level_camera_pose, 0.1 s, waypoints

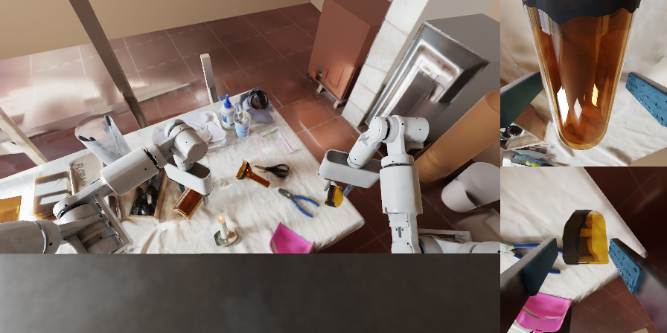R 289 733 363, 0 100 1, 96 0 -29, 56. L -203 767 357, -6 99 -10, 89 0 -46, 93. Base. Head 0 58. Camera 817, 0 85 53, 100 1 0
R572683341500600501596500471056 L449692339494599490589500454093 B500500500 E500500

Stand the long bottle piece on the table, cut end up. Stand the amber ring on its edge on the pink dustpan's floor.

R572685341500600500596500472048 L449694339494599489589500454086 E500499
